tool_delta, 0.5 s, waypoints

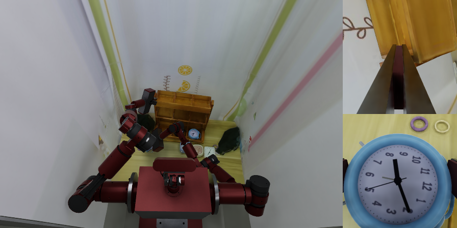R -147 1292 595, -61 79 -8, -13 0 99, 86. L -99 991 810, 41 60 69, -31 80 -52, 0. Camera 1401, 1 82 57, 100 -2 0

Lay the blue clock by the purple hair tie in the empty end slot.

R451547464450500564459 L501500500499499499500
